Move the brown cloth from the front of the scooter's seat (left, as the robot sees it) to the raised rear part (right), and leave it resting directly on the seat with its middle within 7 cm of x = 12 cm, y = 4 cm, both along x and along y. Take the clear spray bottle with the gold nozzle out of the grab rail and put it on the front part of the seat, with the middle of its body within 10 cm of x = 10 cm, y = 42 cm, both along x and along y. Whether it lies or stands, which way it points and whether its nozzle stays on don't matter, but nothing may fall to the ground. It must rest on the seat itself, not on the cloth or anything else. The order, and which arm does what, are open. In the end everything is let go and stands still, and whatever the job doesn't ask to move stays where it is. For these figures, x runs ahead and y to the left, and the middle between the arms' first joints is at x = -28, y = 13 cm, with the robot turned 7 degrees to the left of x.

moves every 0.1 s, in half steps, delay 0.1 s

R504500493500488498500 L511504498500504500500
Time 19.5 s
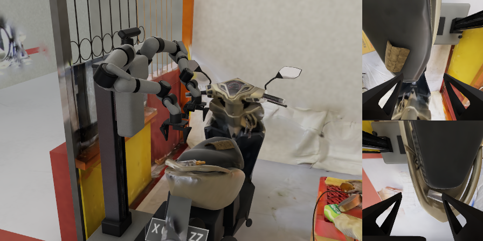C520 R497673647500600498594499465089e427586615 L524677734498600500406498533089e495589804

R505500489500474498500 L525506498500510498500
R507504471499460498491 L547512495500514498500
R509504461499450496491 L564514491500518498500
R509504455499446496491e477466511 L572516491500520498500e522502478
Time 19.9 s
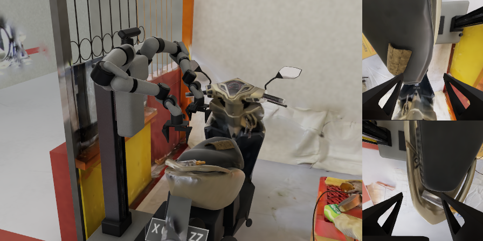C520 R499674645504600500599497488083e425584615 L529680733497600500408497540089e496590802

R509504455499446496496e486472509 L566518489500520498500e522504477
R519498457498446493493 L564514489500520498500
R522498460500446492495 L563516486499522498500
R520502462502446492492 L568520490499520496500
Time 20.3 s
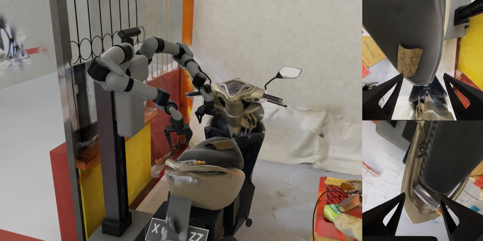C520 R502675635507600502594493533072e422580616 L544683730498600498416499554089e501593797

R514506460501446494494 L557532493502520500500
R515506464499446494492 L549542493502520500500
R518504469501446494495 L547546491500520500500
R519504474503444495493 L534552494500520500500
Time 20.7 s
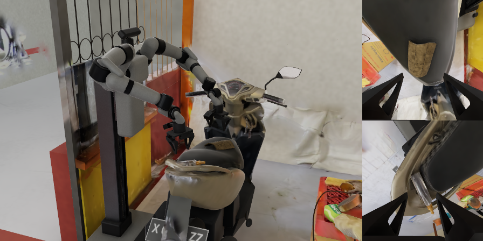C520 R504676626509599504578490562063e424582615 L555690729498600498423499564089e505598794

R517504473501444494495 L523554497500520500500
R512504484501456496493 L509544498500516500500
R507504496503470497495 L506530499500512498500
R505502503502484499500 L507512498501506496500
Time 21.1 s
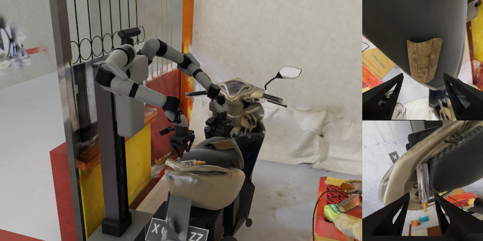C520 R507677621511599507552489585053e429586614 L558699728496600499432498573089e507605790

R503500505 L508502500
R503498505 L508500502
R501496502 L508500502
R500496502 L508500502
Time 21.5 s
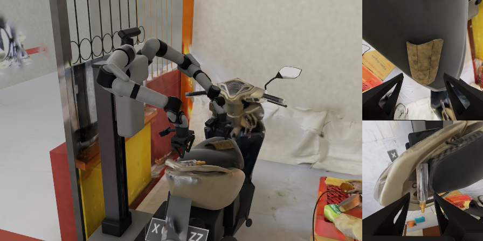C520 R508677621511599508548488587052e430587614 L558700728496600499433498574089e508606789

L508500502
L505500503
L503500503
hold
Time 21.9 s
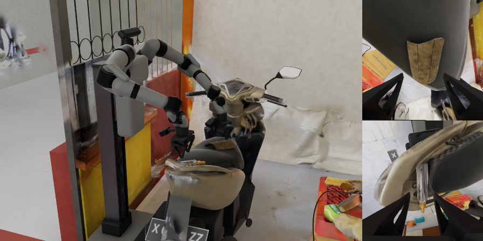C520 R507677621511599508548488587052e430587614 L558700728497600499433499575089e508606789

hold
R502510500 L503512505498502500500
R503520503500498500500 L502524509
R506540508502496499500 L498550508500504500500
R506554510 L494568501498506500500
R504550509 L491558496
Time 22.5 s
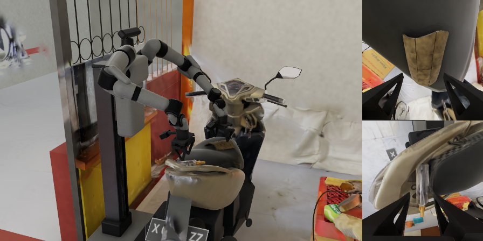C520 R508682621511599508546488588052e432590614 L560706730500600499434501575089e508609789

R504538507 L491540496
R507524506 L498522493
R506518501 L500514492
R503510503500500500460 L497510495500502502460
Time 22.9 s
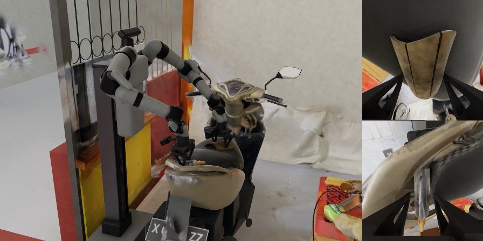C520 R508688622510599509545487588052e434594614 L559714730499600498435501576089e508613787

R504506501500500500460 L497504495500502502460
R504502501500500500463 L495502495500502502460
R504502501500500498469 L492502498500502502460
R504502501500500498470 L492502500501500502460
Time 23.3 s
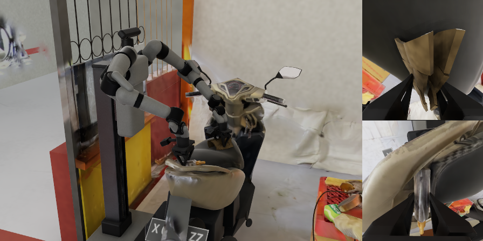C520 R508689622510599509545488588031e434595614 L560714729500600498435502576037e508614786

R504502501500500498470 L489504502501500502471
R510494500 L491504502500500502472
R517488498 L492502500500502502472
R521478497 L494494501501500502472
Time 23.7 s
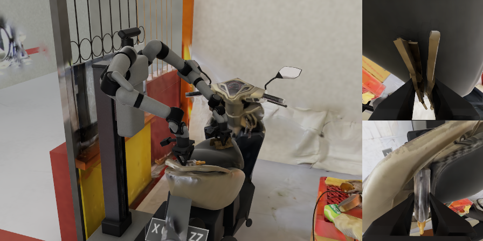C520 R508689622509599509545487589031e434594614 L560714729500600497435502576029e508614786

R526466494 L494484499
R522442495 L497464497
R511428497 L499446494
R500426484 L506436491
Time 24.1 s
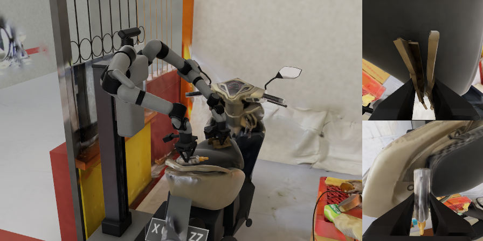C520 R512682622510599510545487588031e435592614 L557711728497600498436500577029e508612787

R490430473 L513430491
R485438468 L509436488
R483442469 L505444487
R487456476 L506456491
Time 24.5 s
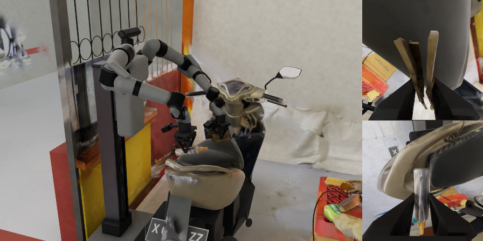C520 R510670618510599510545487589031e432585615 L556701725498600498436500577029e508606789

R492468482 L506466493
R496484491 L508480500
R499492496 L508486502
R500496498 L510488502
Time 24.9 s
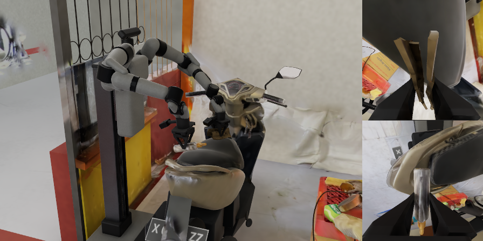C520 R508665615511599509544487589031e430583615 L556697724498600498436500577029e508604789

R500496498 L510488502
R500496498 L510488502
R500496498 L510488502
R500496498 L508490502
R500496498 L506494501
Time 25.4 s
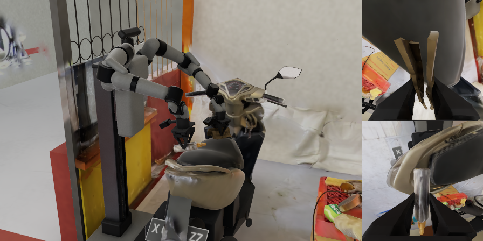C520 R508665615511599509545487589031e430583615 L556696724498600498436500577028e508604789

L504496501
hold
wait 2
L489492479498494500490
L477484457498488500490
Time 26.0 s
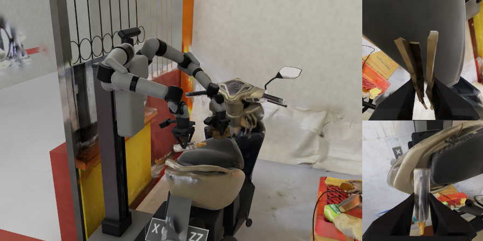C520 R509664615511599509545487588031e430582615 L557696724499600498435500576028e508604789

L454474419500482500490
L434470389500476502490
L423466366495476503490
L429468368495476503490
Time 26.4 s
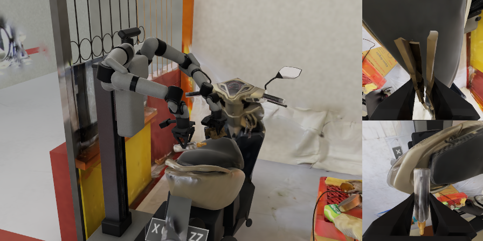C520 R509664615511599509545487588031e430582615 L548690709499600498422501563028e511605783

L435476371498476501490
L432482366500478502490
L435488361497478503490
L441492360498476501490
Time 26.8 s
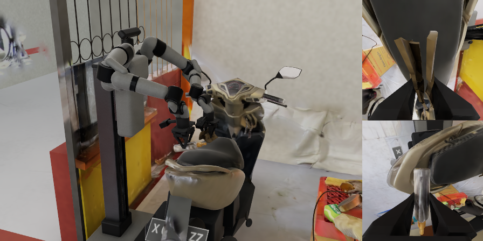C520 R509664615511599509545487588031e430582615 L537684684499600497411500546028e515611763

L442518367498482501490
L441540370498488501490
L460546418
L479536460
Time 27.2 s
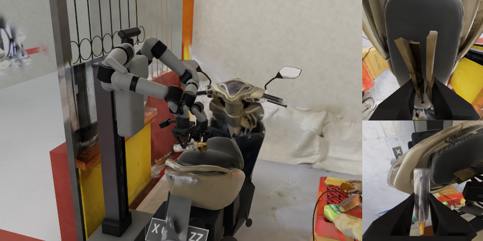C520 R509664615511599509545487588031e430582615 L525689658496600496406497533028e513619739

L497528489
L505524497
L501514496499502498540
L501508496499502498540
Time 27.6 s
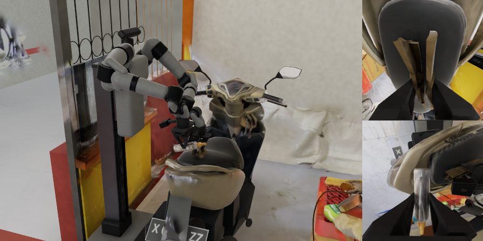C520 R509664615511599509545487588031e430582615 L525692658496600497405497532031e511622736

L501506496499502498540
L501506496499502496536
L500506498499502496522
L502504499499502498511
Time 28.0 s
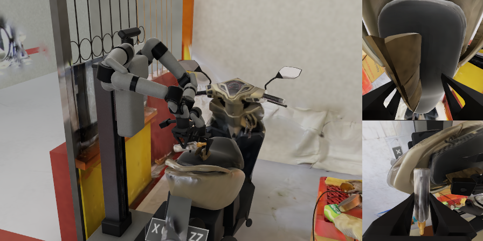C520 R509664615511599509545487588031e430582615 L525693657497600496405498532087e511622736

hold
hold
L501482504
L502464507
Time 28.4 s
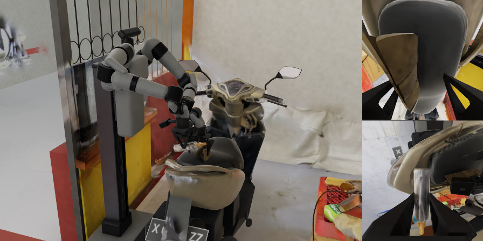C520 R509664615511599509545487588031e430582615 L525693657497600495406499533089e511621737

L506428543502500499500
L510402577
R509502523 L518418613
R518506545 L521444635504496501500
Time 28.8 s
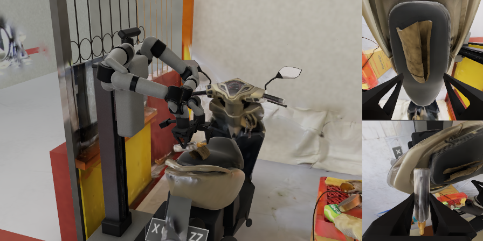C520 R509664615511599509545487588031e430582615 L526678666499600495407501536089e515613747

R533512584502510500490 L518462648505494503500e501440632
R545516620504516501490 L518464646506494501500e486436633
R552514634506526501490 L523462641
R553512630508534500490 L518466640
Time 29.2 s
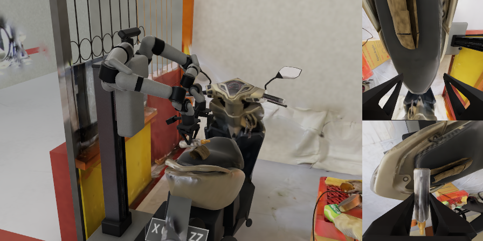C520 R516666632512599509555486582031e433583616 L527671694498600497406499535089e514602772

R547514627510538502490 L512474645
R545516628510538502490 L510480646
R546516633508538502490 L503492649e407416605
R544518634510536502490 L501496650504496501500e395406586
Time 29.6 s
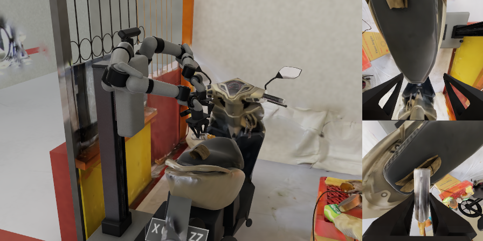C520 R527668656516598511577481561031e442588617 L530666721499600497406500535089e501591796

R541524636512536503490 L503488651504496499500
R539532637512536503490 L505484647
R536538638510536502490 L499490648502494500500
R536540640512536503490 L495492647502494500500
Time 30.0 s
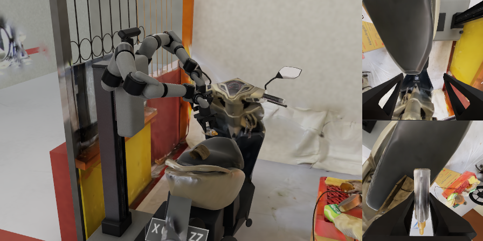C520 R538672680519597512591478535031e457598624 L530666749499600498407500536089e481575810

R537546635512536503490 L499492640502494499500
R537548635510536500490 L499492631504494499500
R535554636510536500490 L502492595
R534554638510536500490 L502492566
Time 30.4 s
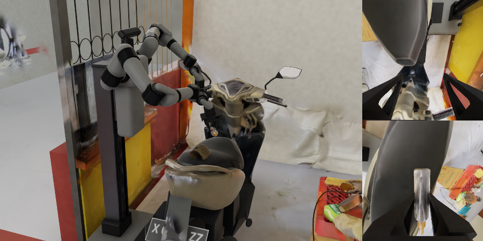C520 R546682704521597512598478505031e474614640 L530665775499600499406499534089e465565812

R536558632510538500490 L501494529
R534558632513538499490 L500496510
R530560621511530498490 Le491508502
R525562609508520500490 Le491508502
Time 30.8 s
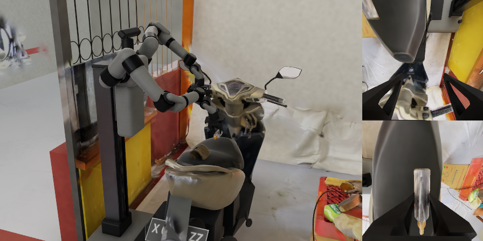C520 R554695727524597511595479477031e483629665 L529665781498600500405499533089e462563812

R513552573506510499490 L511488497
R505538548 L514486493
R505516522
R502504507 L496502501
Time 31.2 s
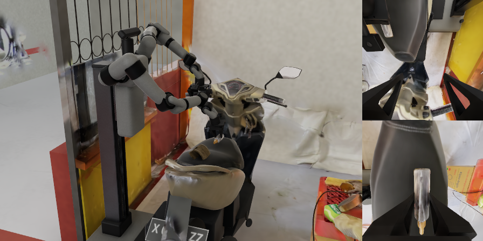C520 R556706738524596512593481469031e483634681 L530664781500600499406500533089e461564812

R504494507
R504492507
R504492507
R502494507
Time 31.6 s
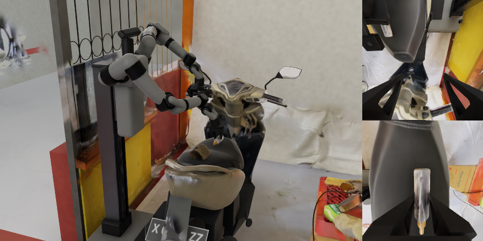C520 R556707738523597512593481469031e483634682 L530664781500600500406500533089e461564812

R503496505
R501498504
hold
hold
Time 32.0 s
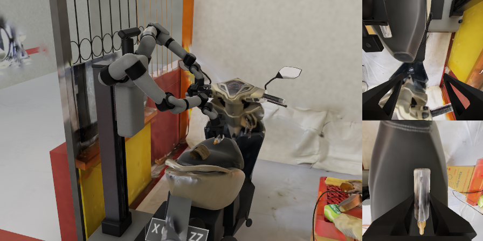C520 R556706739524596512593480469031e483634682 L530664781499600500406500533089e461564812

hold
hold
R496512499500496500490
R494524501
R494528501500496500490
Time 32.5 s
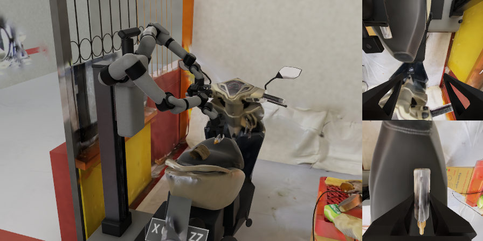C520 R557706740525596513593480470031e483635682 L530664781499600500406500533089e461564812

R492528500502496500490
R494518501
R495514497
R499506498498498500540
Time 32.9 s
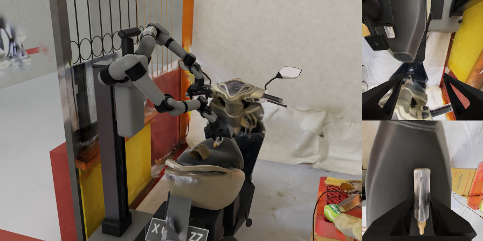C520 R555711740525596514594480472031e482636682 L530664781499600500406500533089e461564812

R499502498500498500540
R498502500500500502534
R496502499500500502514
R495494497500500502515
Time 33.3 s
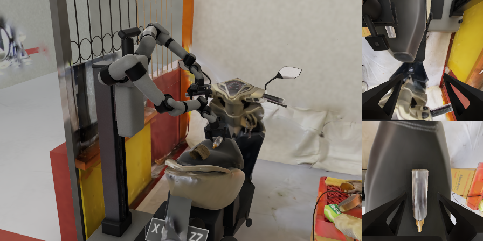C520 R555711740525596515594480472068e482636682 L530664781499600500406500533089e461564812

R493484496500500502513
R486454488500500502515
R478432480500500502509
R481426475498500500505
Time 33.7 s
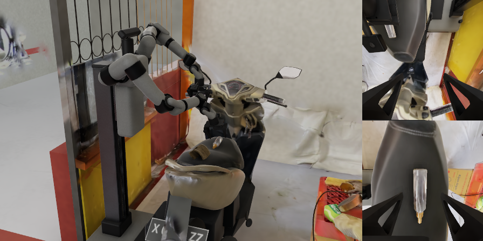C520 R554704740526595515594479473086e482635679 L530664781499600500406500533089e461564812

R482434471
R485456476
R490472481
R490490489
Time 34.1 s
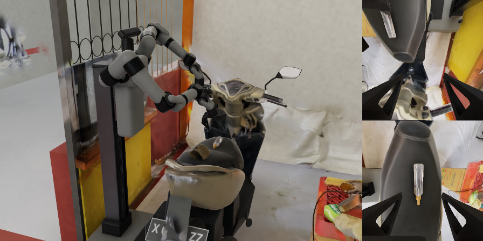C520 R552691736527595515594477473089e483631671 L530664781499600500406500533089e461564812

R494500492
R493506496
R495504497
R494504499
R494504499
R497502497
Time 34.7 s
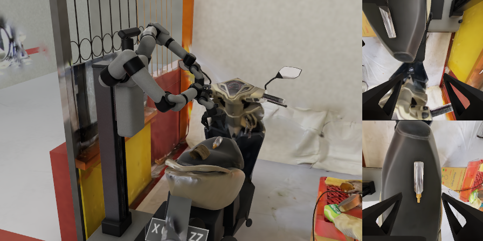C520 R551690735527595514594478473089e483631670 L530664781499600500406500533089e461564812

hold
hold
hold
hold
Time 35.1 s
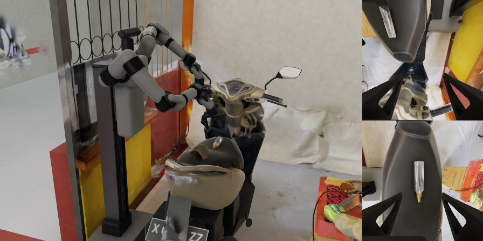C520 R551690735526596514594478473089e484630670 L530664781499600500406500533089e461564812

hold
hold
hold
hold
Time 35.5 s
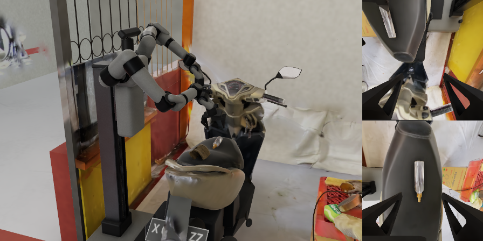C520 R551690735526596514594479473089e484630670 L530664781499600500406500533089e461564812

hold
hold
hold
hold
